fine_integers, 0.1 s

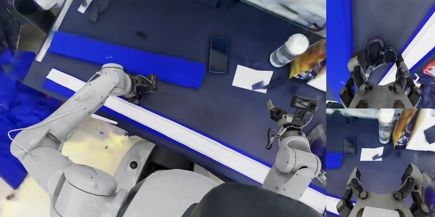R 457 -246 187, 80 12 -58, 14 -99 -1, 121. L 311 302 17, 7 -23 -97, -92 -39 2, 83. Camera 217 140 1033, 7 3 -100, 37 -93 0
45740,-24606,18692,-27262,-1931,-13979,12060,31100,30241,1693,24774,-16436,2882,8331

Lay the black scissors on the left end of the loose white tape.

45740,-24606,18692,-27262,-1931,-13979,12060,31052,30258,2374,24766,-16430,2873,4283
